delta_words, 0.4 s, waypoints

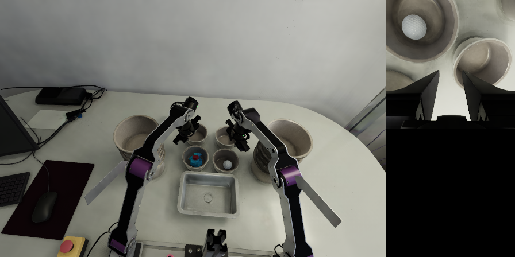R 200 770 530, -2 98 18, -46 -16 87, 36. L -8 757 559, 16 95 27, -67 30 -68, 36. Camera 885, 1 78 62, 100 -1 0

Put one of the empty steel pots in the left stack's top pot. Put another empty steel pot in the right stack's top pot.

R right 8 down 10 away 20 tipnear 2 cw 3 tipleft 3 close 1 L left 8 down 22 away 22 tipnear 4 ccw 3 tipright 2
